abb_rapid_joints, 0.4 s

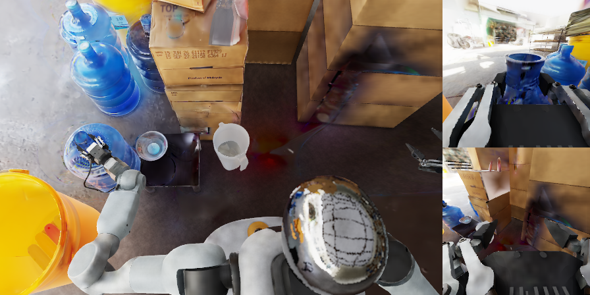R joints -119 54 122 121 64 -36 -57, 299 -443 735, 89 38 -27, 40 -92 3, 92. L joints 49 -25 9 -82 -68 -29 -54, 534 687 438, 70 71 -5, 71 -70 -1, 53. Camera 33 169 1514, 35 -4 -94, -10 -99 0
T_ROB_R: MoveAbsJ [-119.1,53.5,122.3,121.3,63.6,-36.2,-57.5], vmax, fine, tool0;
T_ROB_R: g_MoveTo 92.2;
T_ROB_L: MoveAbsJ [49.1,-24.6,9.0,-82.4,-68.4,-29.2,-53.8], vmax, fine, tool0;
T_ROB_L: g_MoveTo 52.6;

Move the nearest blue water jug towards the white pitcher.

T_ROB_L: MoveAbsJ [50.1,-21.3,5.7,-85.6,-69.4,-28.4,-53.6], vmax, fine, tool0;
T_ROB_L: g_MoveTo 35.9;
